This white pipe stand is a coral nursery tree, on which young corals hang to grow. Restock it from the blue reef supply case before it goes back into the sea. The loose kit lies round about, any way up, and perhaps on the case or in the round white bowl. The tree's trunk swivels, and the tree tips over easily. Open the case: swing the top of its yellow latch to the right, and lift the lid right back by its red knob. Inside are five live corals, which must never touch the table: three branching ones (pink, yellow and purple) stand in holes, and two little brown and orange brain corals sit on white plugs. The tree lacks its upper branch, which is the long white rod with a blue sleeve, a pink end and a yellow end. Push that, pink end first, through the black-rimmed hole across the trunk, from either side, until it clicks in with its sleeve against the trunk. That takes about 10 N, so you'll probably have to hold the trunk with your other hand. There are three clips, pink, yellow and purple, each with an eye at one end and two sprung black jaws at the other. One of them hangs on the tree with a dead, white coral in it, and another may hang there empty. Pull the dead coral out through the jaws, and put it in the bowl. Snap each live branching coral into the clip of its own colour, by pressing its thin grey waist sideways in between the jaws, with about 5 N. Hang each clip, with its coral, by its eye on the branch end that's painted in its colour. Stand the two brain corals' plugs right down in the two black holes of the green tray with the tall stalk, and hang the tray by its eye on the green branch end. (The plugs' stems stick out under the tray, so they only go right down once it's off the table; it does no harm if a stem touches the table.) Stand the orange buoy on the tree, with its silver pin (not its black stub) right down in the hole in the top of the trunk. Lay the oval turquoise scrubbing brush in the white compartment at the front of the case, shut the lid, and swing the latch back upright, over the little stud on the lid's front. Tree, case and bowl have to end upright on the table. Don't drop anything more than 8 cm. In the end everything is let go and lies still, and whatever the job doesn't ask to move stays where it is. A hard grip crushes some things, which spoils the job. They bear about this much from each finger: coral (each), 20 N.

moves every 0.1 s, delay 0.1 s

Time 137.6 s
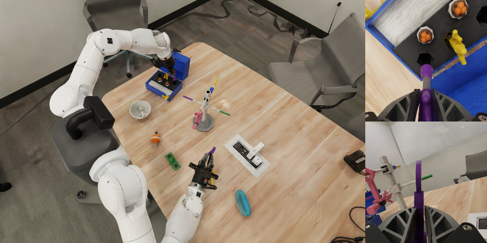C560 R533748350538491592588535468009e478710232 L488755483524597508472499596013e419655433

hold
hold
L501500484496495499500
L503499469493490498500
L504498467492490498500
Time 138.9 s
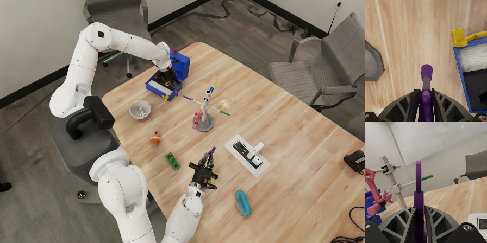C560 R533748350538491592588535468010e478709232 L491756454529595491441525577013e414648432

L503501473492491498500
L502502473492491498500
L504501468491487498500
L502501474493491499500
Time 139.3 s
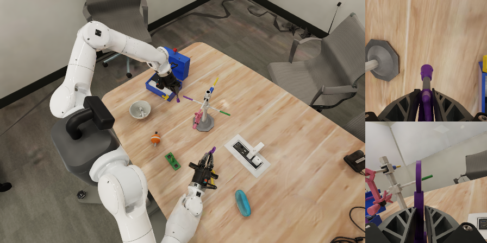C560 R533748350538491592588535468010e478709232 L493756442533593485430535562013e412647432

L502501474492491499500
L504502469490487498500
L502502475492492499500
L502501475492492499500
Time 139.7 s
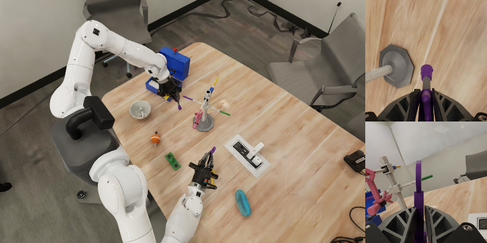C560 R533748350538491592588535468010e478709232 L494757431538590479422543546013e411647432

L504501469490487498500
L501502474493491499500
L501502475492491499500
L504502469490487498500
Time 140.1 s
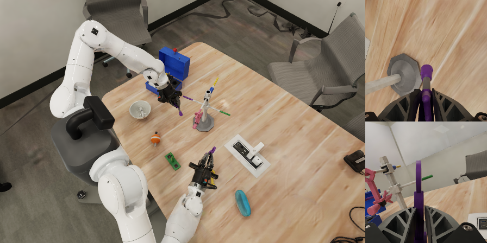C560 R533748350538491592588535468010e478709232 L495757421543587475418549529013e409647433

L502502474492492499500
L502501473492492499500
L505501469490487498500
L502502474492491498500
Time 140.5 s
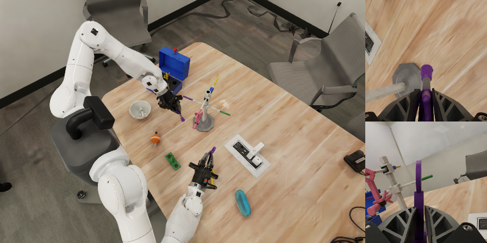C560 R533748350538491592588535468010e478709232 L497758409550582472416553506013e408650434

L503502475492491498500
L506501469490487498500
L503501473492492499500
L504500474492492499500
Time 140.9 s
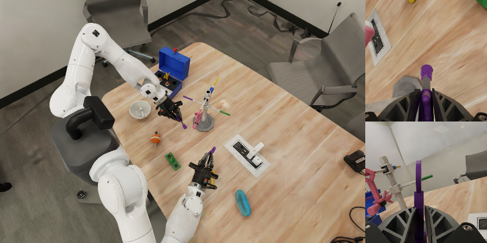C560 R533748350538491592588535468010e478709232 L498759400555578470417555490013e409653435

L508500471490487498500
L504501473492492498500
L506501474492492498500
L510501470490488498500
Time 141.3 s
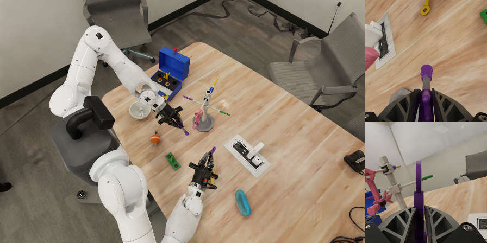C560 R533748350538491592588535468010e478709232 L501759390561573470421554472013e411657436

L506501472492492499500
L508500472493492499500
L513500469491488498500
L509501470492492499500e512523500
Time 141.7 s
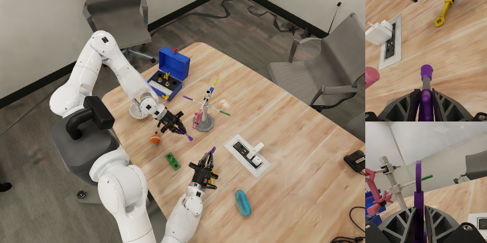C560 R533748350538491592588535468010e478709232 L505759378568568473430551451013e416665436

L510501472492492499500
L516500471491489498500
L514501471492491498500
L516501472492491498500
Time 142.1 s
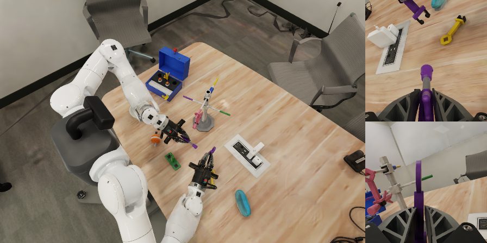C560 R533748350538491592588535468010e478709232 L509760369572564474437546438013e422674435

L519501472491490499500
L519501471492491499500
L511500483496495499500
L509500486497496499500
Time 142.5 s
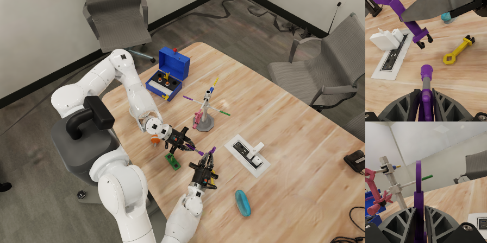C560 R533748350538491592588535468010e478709232 L516760358576561477446540426013e430683431

L512500488496495499500
L512501485496496499500
L510501489497496499500
L508500490497497499500
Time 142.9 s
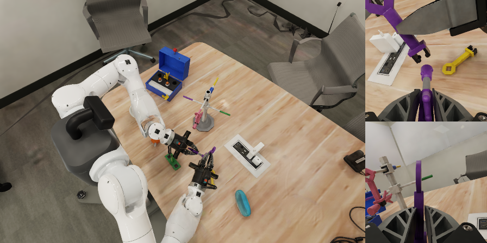C560 R533748350538491592588535468010e478709232 L520761354578559480452537421013e434688428

L506500492497498500500
L505500495498498500500
L505499495499498499500
L505500495499498499500
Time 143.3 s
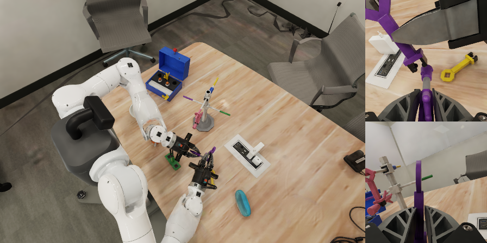C560 R533748350538491592588535468010e478709232 L522761351579558481455535418013e436691425

L505500494498498500500
L504500496
L503499497
hold
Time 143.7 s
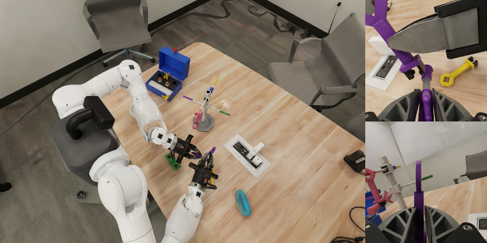C560 R533748350538491592588535468010e478709232 L523761349580557481456534417013e437692424

hold
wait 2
L502496501
L504492501
L505490501
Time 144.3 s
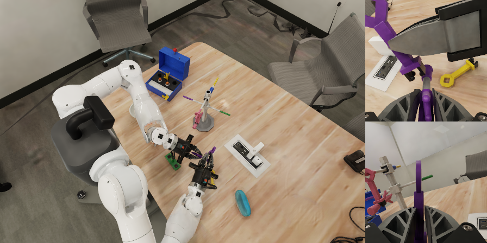C560 R533748350538491592588535468010e478709232 L524760349580557481456533417013e438692424

L504490500
L503492500
L503492500
L502492500
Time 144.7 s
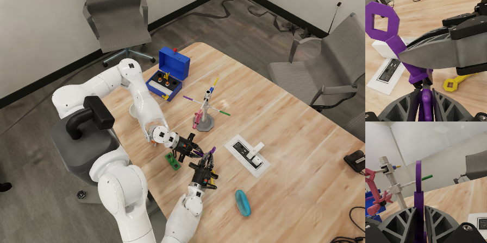C560 R533748350538491592588535468010e478709232 L525757349580558481456533417013e438690424

L503491500
L503494500
L502496500
L502497500
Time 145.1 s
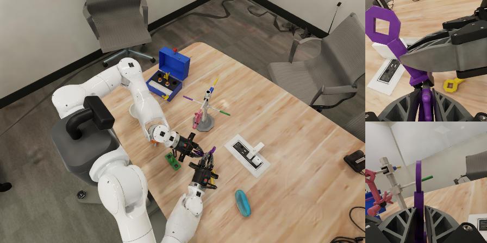C560 R533747350538490592588535468010e478709232 L525756349579558481456533417013e438689424

L502497500
L501497500
L501497500
L502497500
L501498501
hold
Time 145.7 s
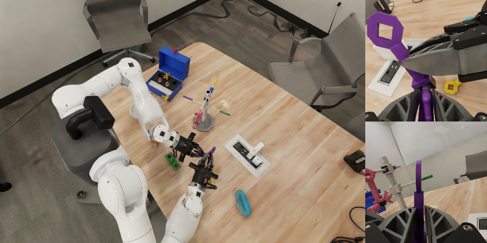C560 R533748350538491592588535468010e478709232 L526755349580557481456534417013e438689424

hold
hold
hold
L500501500500499500521
L500501500500499500521
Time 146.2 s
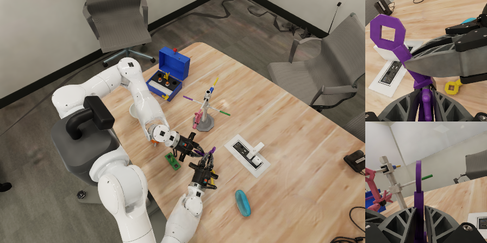C560 R533748350538491592588535468010e478709232 L526755350580557481456534417016e438689424

L499501499500500500514
hold
hold
hold
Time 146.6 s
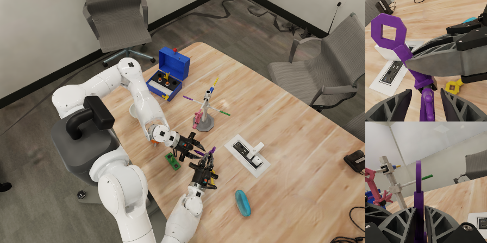C560 R533748350538491592588535468010e478709232 L526755349580557481457534416033e437689425

hold
L493495501
L486490503
L476482508
L469477511
L472479519504502503500
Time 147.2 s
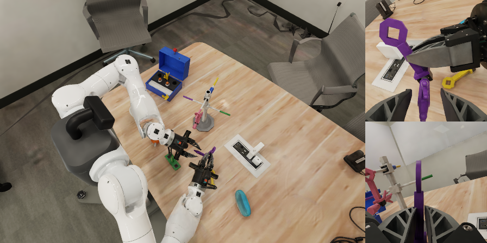C560 R533748350538491592588535468010e478709232 L517749351580557481456534417033e432685429

L479485527507505505500
L486488527507504503500
L486492529508504504516
L485494531509506506516
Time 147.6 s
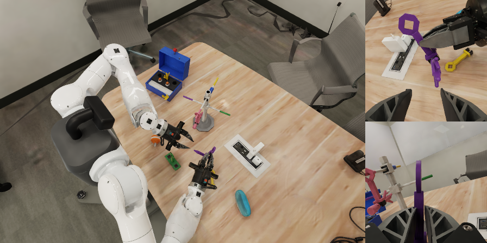C560 R533748350538491592588535468010e478709232 L509745361574565481447538424040e422676435

L488493533509505505510
L487495534509505505500
L485497535510506506500
L486497534509505506500
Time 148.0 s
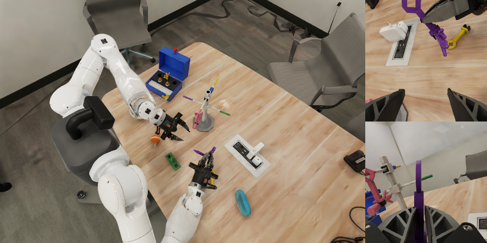C560 R533748350538491592588535468010e478709232 L504743372568572483438542434049e414667437

L486498533509505506500
L485499535510506506500
L486499534509505505500
L486500535509504505500
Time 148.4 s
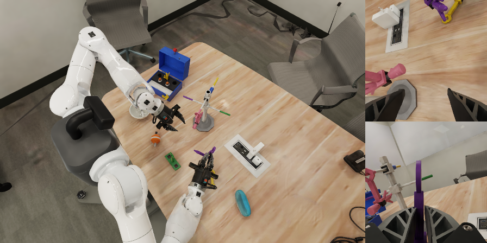C560 R533748350538491592588535468010e478709232 L498743384559579487429545446049e405659438

L485502536510505506500
L487501535509505506500
L487502534509505505500
L486502536509505505500
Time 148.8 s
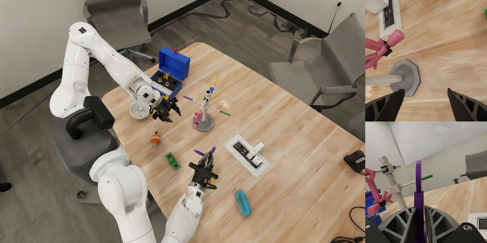C560 R533748350538491592588535468010e478709232 L492744399551586494420545461049e398652436

L485503534509505506500
L486503535509505506500
L486504535509505506500
L486504536509505506500
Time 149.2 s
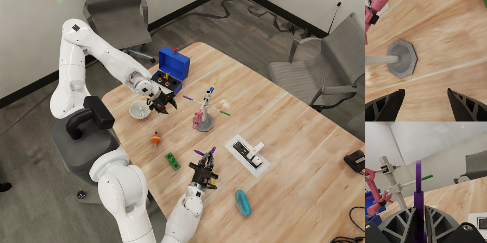C560 R533748350538491592588535468010e478709232 L485746412543590501413542474049e394648435

L486504535509506506500
L486504536509506506500
L486504535509505506500
L487505535510505506500
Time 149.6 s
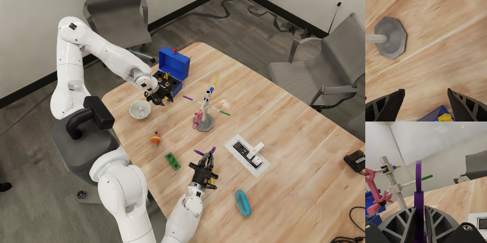C560 R533748350538491592588535468010e478709232 L480748424537593508408537486049e393645433

L487505535510506506500
L486505536509506506500e499497499
L487505536509505506500e499499499
L487506536509505506500
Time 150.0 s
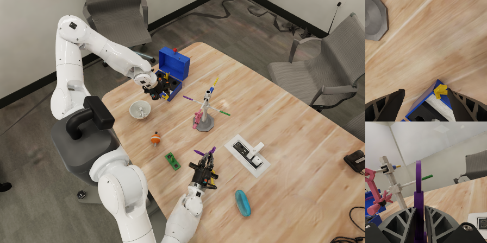C560 R533748350538491592588535468010e478709232 L475751438530594518405530499049e393642432

L487506536509506506500
L487506536509506506500
L488506536509506506500
L488506536509506506500
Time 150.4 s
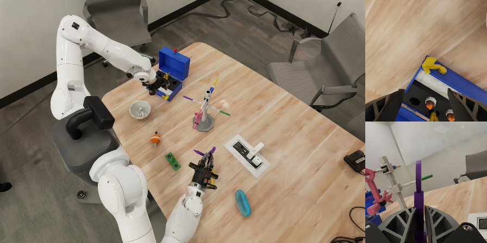C560 R533748350538491592588535468010e478709232 L470753452524593528403522512049e395642432

L488507536509506506500
L488508536509506506500
L489508533508506505500
L493505521505504503500
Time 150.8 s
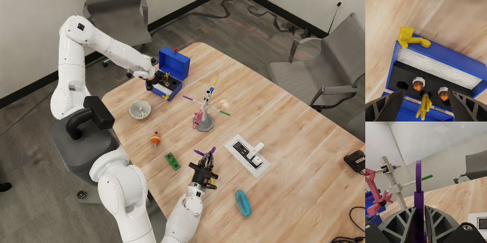C560 R533748350538491592588535468010e478709232 L466757468520590538404510525049e398642432

L495504517504503503500
L496504517504503503500
L496504517504503502500
L497503514503503502500
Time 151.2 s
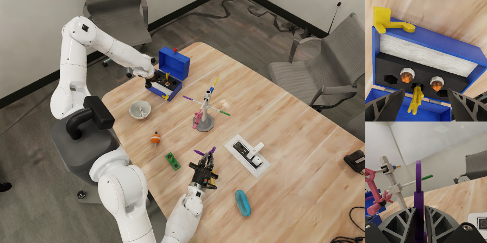C560 R533748350538491592588535468010e478709232 L464758474518589542404506529049e400642432

L497503511503502502500
L498502509503501501500
L498502507
L499501507501501501500
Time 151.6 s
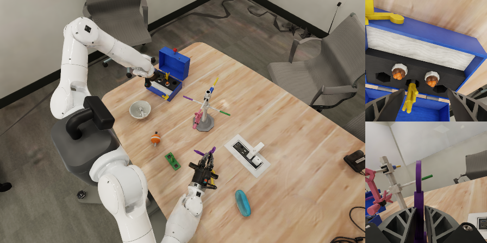C560 R533748350538491592588535468010e478709232 L463760478517588545405503532049e402643432

L499501507502502501500
L499501507
L498501506501501501500
L499500504
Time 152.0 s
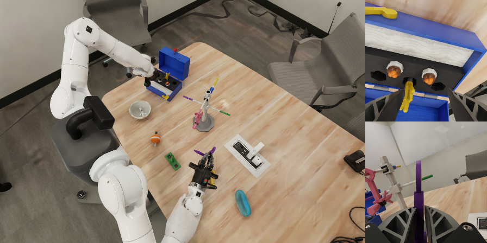C560 R533748350538491592588535468010e478710232 L462760480517587546406500534049e402644432

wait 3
R500501500
R500502500
hold
hold
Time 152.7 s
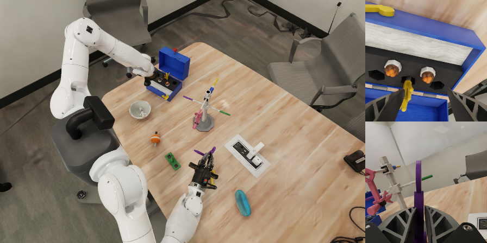C560 R533748350538491592588535468010e479709232 L462760481517587546406500534049e403644432

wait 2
R494480508496497495500
R488460516493494491500
R483447522492492490500
R481451523492492491500
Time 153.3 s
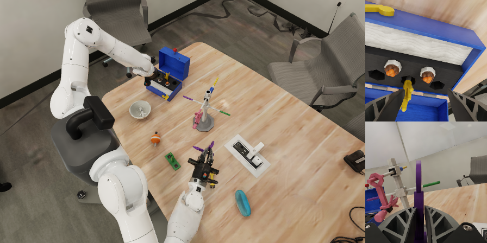C560 R530736355532496595592524470009e484699231 L462760481517587546406500534049e403644432

R481452526493492492500
R481454527493493493500
R480456530494494493500
R480458532495495494500
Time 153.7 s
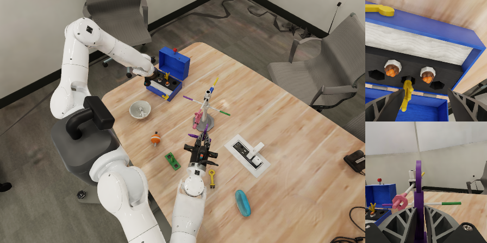C560 R525719365524503597596512476009e494684232 L462760481517587546406500534049e403644432

R478462537495496495500
R475468540496497495500
R478485531496497497500e530450547
R483495519499498499500
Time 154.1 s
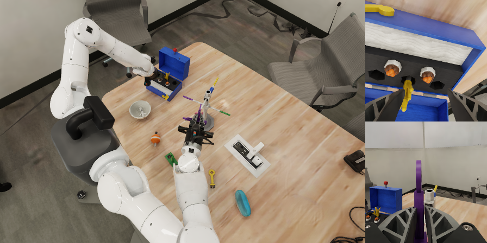C560 R517705379520507598598504480010e510662247 L462760481517587546406500534049e403644432

R492501512
R491500513499500499500
R491500513
R490499513
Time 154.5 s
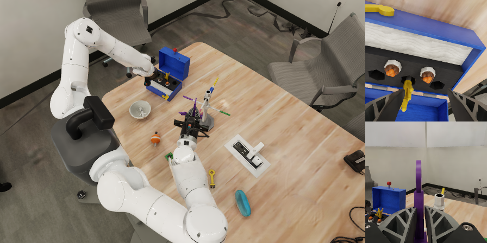C560 R514704386520508598598502479010e515656258 L462760481517587546406500534049e403644432

R490500512500501499500
R493500509
R492503509
R493506511500501499500
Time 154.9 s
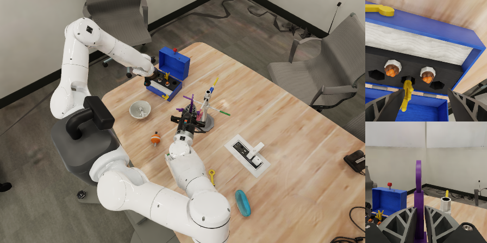C560 R511704389521507597598501479010e518654265 L462760481517587546406500534049e403644432

R493507512
R491507511500501499500
R493507511
R492508512500501499500
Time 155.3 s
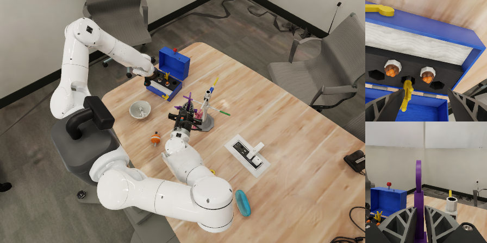C560 R508706394523507597597500477009e521654275 L462760481517587546406500534049e403644432

R493507512501502499500
R493506509
R494508508500501499500
R495509509500502499500
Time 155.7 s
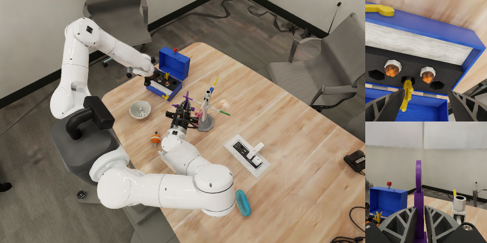C560 R506709398526506597597499474009e523655284 L462760481517587546406500534049e403644432

R493511509500502499500
R494511509
R494511509501502500500
R495510509
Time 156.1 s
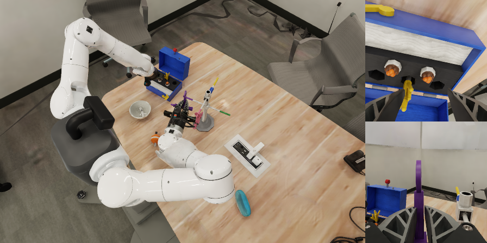C560 R504713402529504596596497471009e524659294 L462760481517587546406500534049e403644432

R493511509501501499500
R495508508
R495509507500502500500
R497508506
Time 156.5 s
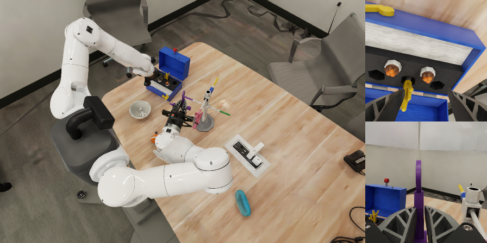C560 R502717405531503595595497469010e524663300 L462760481517587546406500534049e403644432

R496509505500501500500
R497507505
R496507505501501499500
R497506504e500514505
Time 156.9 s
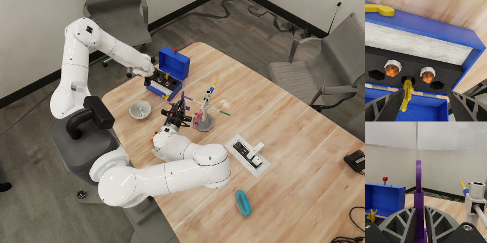C560 R501720407533502594594496467009e524667304 L462760481517587546406500534049e403644432

R497507504e501514502
R499505503500501500500
R499504503
R498504503500501500500
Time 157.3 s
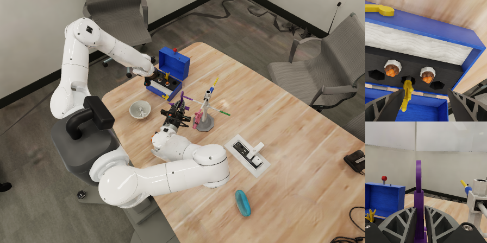C560 R501722408534502594594496467010e524670306 L462760481517587546406500534049e403644432

R498504503
R497504503e501514499
R498504503e501515497
R500504502500502500500
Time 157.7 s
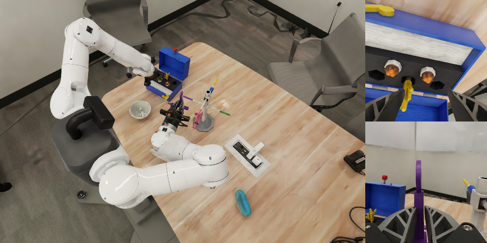C560 R500723409534502594594496466010e524674307 L462760481517587546406500534049e403644432

R499503502
R497504502
R498504502e500513498
R498504503501501500500e500515497
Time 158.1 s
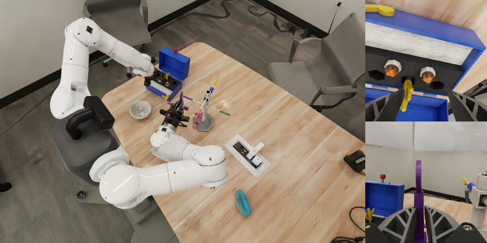C560 R499725410535502594593496465010e524677307 L462760481517587546406500534049e403644432

R499504502
R499503502
R499501501
Re500504498
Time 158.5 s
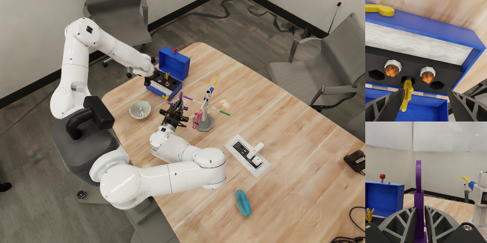C560 R499726410537501593593496464010e524680307 L462760481517587546406500534049e403644432

hold
hold
hold
hold
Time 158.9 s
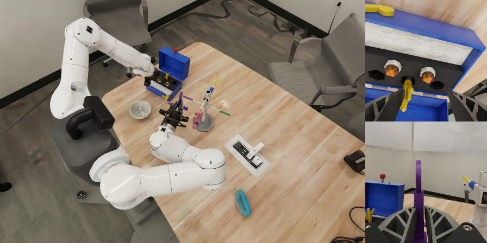C560 R499726411536501593593496464010e524681307 L462760481517587546406500534049e403644432

R500504503e499504502
R500512510501502499500e496515509
R499523518502503499500e491529517
R498534523503505500500e485541522
R496540524503507500500e478549523
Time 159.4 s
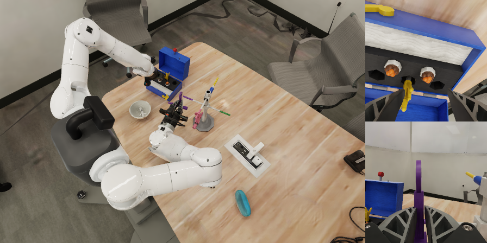C560 R499734417540498592591496460010e519692312 L462760481517587546406500534049e403644432

R492544522503508501500e472552521
R490543518503508501500e468550518
R489538513502508502500e468543513
R491530508501507502500e472533508
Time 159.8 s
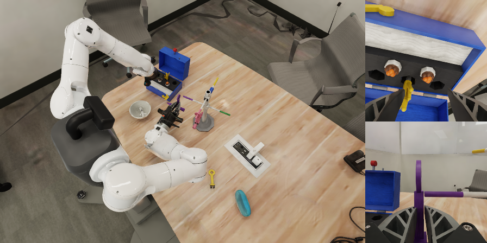C560 R495750425550495587587499450010e509709320 L462760481517587546406500534049e403644432

R494519503501505501500e482520504
R498508501e492508501
hold
hold
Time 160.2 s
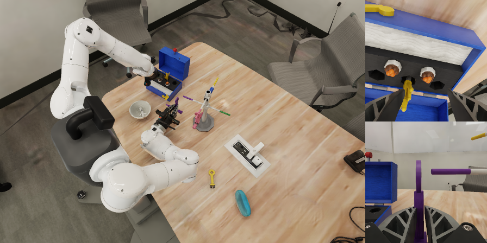C560 R494755426554494584584500446010e503716322 L462760481517587546406500534049e403644432

hold
hold
R502500503500498500500 L501505503500499499494
R504500507 L501510506501498499494
R508499508500498500500 L501513507500498500492
